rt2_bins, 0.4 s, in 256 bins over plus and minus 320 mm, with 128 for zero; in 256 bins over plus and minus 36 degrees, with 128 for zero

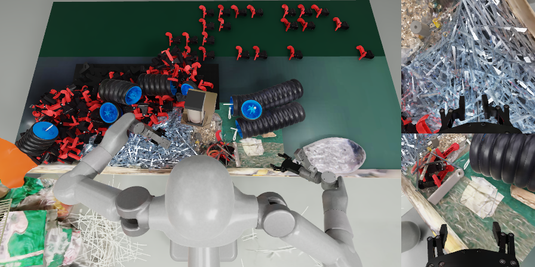R 244 -386 131, 48 68 -56, 75 -65 -15, 71. L 366 229 121, 2 -36 -93, -85 49 -21, 26. Camera 31 0 1281, 30 2 -95, 1 -100 -1

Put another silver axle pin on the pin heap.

0 128 128 128 128 128 128 0 118 85 128 126 125 104 153
